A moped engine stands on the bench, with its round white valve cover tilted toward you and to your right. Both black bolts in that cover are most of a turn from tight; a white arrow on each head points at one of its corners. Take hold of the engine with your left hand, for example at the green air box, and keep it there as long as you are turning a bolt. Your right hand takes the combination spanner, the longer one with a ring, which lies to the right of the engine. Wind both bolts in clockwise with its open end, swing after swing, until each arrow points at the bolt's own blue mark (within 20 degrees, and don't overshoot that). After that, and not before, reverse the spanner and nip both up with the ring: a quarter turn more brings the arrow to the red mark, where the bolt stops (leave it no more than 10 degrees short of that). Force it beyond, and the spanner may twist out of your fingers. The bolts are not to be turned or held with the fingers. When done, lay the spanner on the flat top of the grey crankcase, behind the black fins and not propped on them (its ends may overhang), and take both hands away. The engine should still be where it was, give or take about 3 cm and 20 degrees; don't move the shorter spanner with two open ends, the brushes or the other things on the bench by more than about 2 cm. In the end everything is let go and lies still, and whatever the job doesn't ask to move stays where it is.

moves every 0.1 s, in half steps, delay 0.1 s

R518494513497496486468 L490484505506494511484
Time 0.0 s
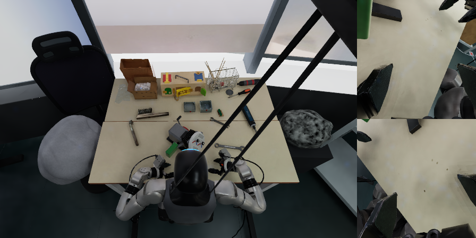C557 R548755337425562523554538575080e589720286 L495752329586543529549450428080e444723276

R534488528495492471468 L482470508512488519484
R553488540490490461480 L472452512518484528490
R560496541487492461500 L465448517520482529500
R567502545486494460500 L461446521518482530500
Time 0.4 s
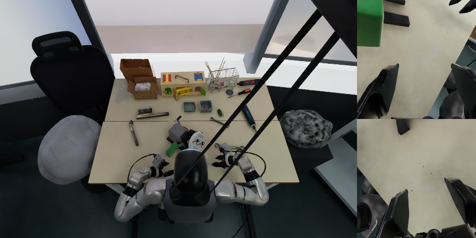C557 R553752343435574518555529578048e592715294 L492747331578549538559461429065e443720274

R570506545487494458500 L458448522518482530500e467436500
R571508547487494458500 L458452522517482532500e453378501
R574510544487494458500 L461446527520480529500
R577510546488494457500 L478448542528480523500
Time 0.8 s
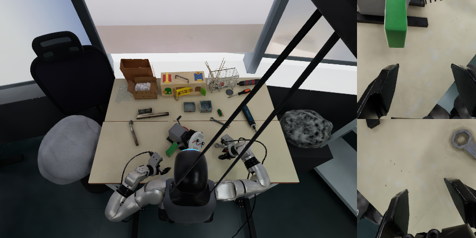C557 R564751353454588510556520580048e592707306 L484741332562562548572479433065e438706275

R575512542487494458500 L487454553530482517500
R552510526492498471500 L499458548532488510500
R533508511494500483500 L500462541529490507500e513426548
R530504517496498483500 L502472524519496506500e513440542
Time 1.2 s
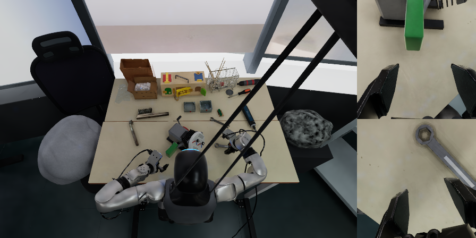C557 R573752359472596503556514582048e590704315 L481738335551565556579491440065e436682281

R534498531499496480500 L508464529523502505500
R537500531498496479500 L507460534524504503500
R536500523498498482500 L502480518514502502500
R529498521499498486500 L502486513511500502500
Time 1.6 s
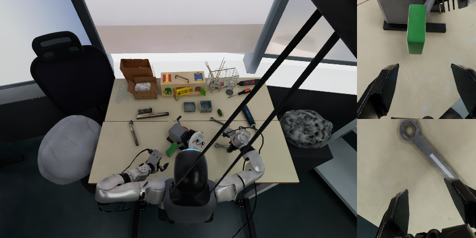C557 R577753362481598500555511583048e588703319 L482736337550563560579495439065e438674287

R523498519501498484500e491482519 L500494506
R519500518499498483500e491482519 Le500500500
R516504512499498483500 L500496503
R517506511499498483500
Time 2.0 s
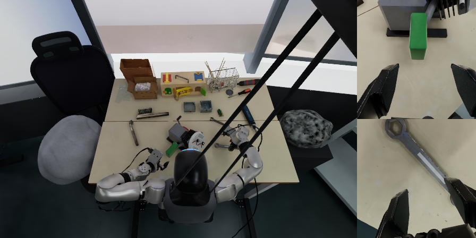C557 R580754365490599498553507584048e586702322 L482735339550561562579497439065e438674288

R518502516499498483500
R516498518502498486500
R513494512502452491500
R509490508504406496500
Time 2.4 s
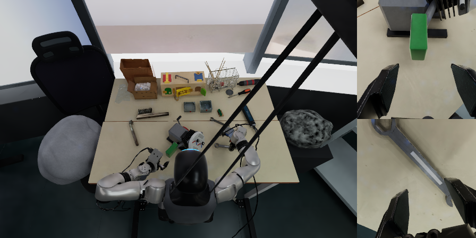C557 R582756366497600496549505587048e584702324 L482734339550560562579497439065e438673288

R505490507504372498500
R500494506503364500500
R502494504503362500500
R504492504503362500500
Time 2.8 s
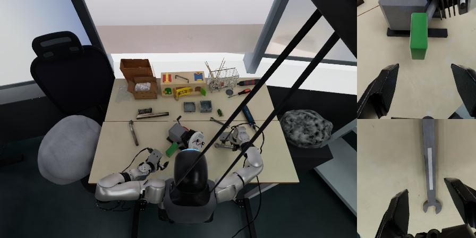C557 R582756366500600496481504598048e585700323 L482735339550561562579497439065e438673288

R502490507503362500500
R503492503501362499500
R510494495500364497500
R516498485494366495500
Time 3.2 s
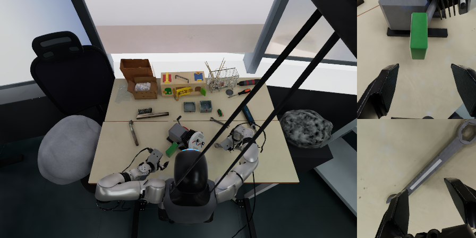C557 R579755369500600502414498551048e581699328 L482735339550561562579497439065e438673288

R527498473488368489500
R530496479492360488500
R525494488495348487500
R518498489497348489500
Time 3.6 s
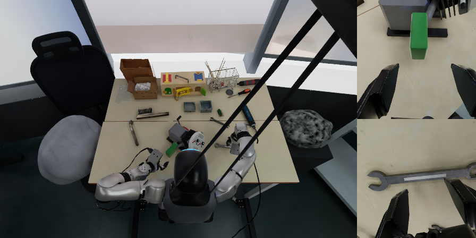C557 R580755367499600502403500477048e577692331 L482735339550561562579497439065e438673288

R508506488495356493500
R514510485494362495500
R518510487496410496500
R519502491498458496500
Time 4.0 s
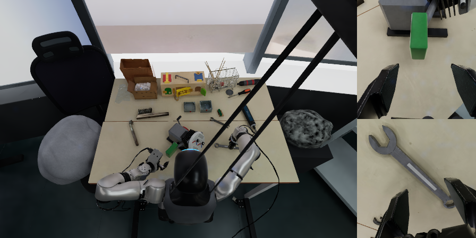C557 R580755366499600501453501412048e576682331 L482735339550561562579497439065e438673288

R517496499501492496500
R512490508504498496500
R510488512504500496500
R511488515504500496500
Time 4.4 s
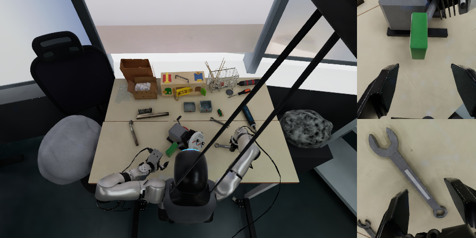C557 R581756364499600499462498407048e576682331 L482735339550561562579497439065e438673288

R510492512504500496500
R505494507
R503496503
hold
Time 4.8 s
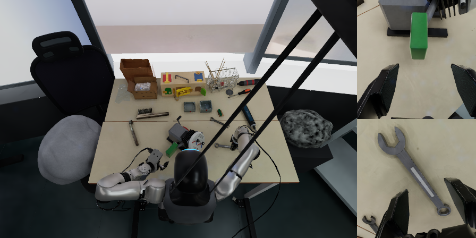C557 R582755365500600500462501407048e575681331 L482735339550561562579497439065e438673289

hold
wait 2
R499512507500494500500 L507516522500504500500
R498524514500488500500 L513530545499506501500
R498520514500488500500 L509528541
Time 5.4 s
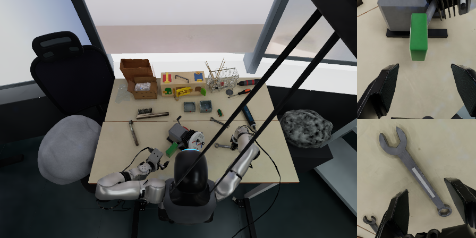C557 R582756366501600500464501407048e575682331 L483736341551560561578497437065e438675290

R496516510501494501500 L509524538
R499516504 L514524532
R499520501 L524526530
R496512504 L509514522
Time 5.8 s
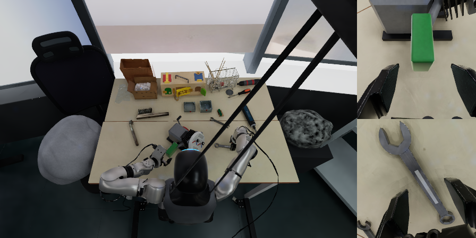C557 R582760367501600500468500405048e574685333 L486741346552562560577497436065e436683298

R494510503 L509510519
R496510502 L511508518
R496510502 L515510516
R496508502 L509506517
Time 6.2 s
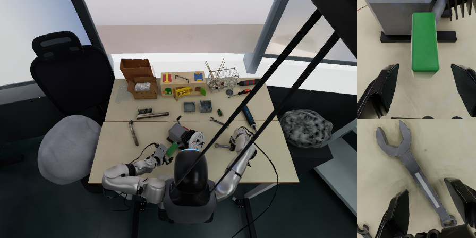C557 R582761367501600500468501405048e574687333 L487745349551562560578497437065e436688302

R496508502 L509506517
R496506502 L511502515
R496506502 L512502514
R497508503 L512502514
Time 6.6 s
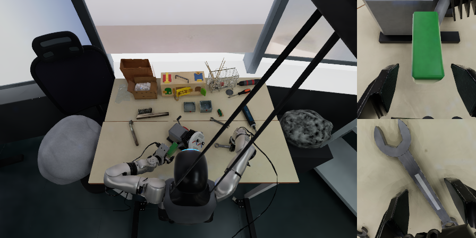C557 R582763367501600500468501405048e574688334 L488747351550562560578497437065e437690304

R496508502 L509500511
R496504502501500501480 L506496508503502497479
R496502502500500503480 L505494507503502497479
R496502499499500501488 L506492505503502497488
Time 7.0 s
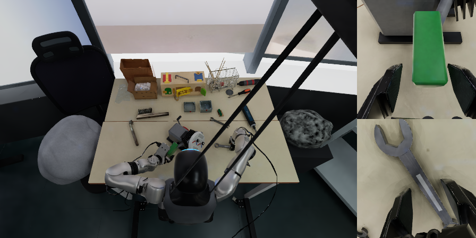C557 R582763367502600501468501405035e574689334 L489748352550562560578497437051e437692305

L506494503
R497502497 L506494503
R497502497 L506494503
L506494503
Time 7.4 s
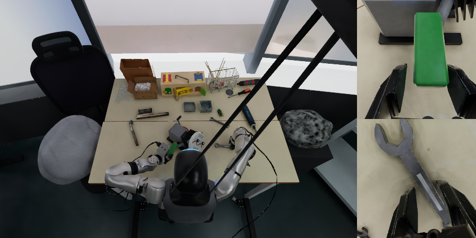C557 R582763367501600501468501405028e574689334 L489747352551562560578497437045e437692305

R497502497499500501472 L506496503501500499460
R499502499499500501472 L504498501500500500460
R499502499500500500485 L501500501500500500469
R500502497500500500485 L500500500500500500470
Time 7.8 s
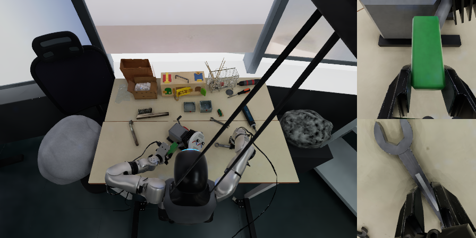C557 R582763367501600501468501405015e574689334 L489747353551561560578498437030e437692305

R500502497500500500485 L500500500500500500470
L501500499500500500470
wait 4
R501500499500512500490
R501498499500526500490
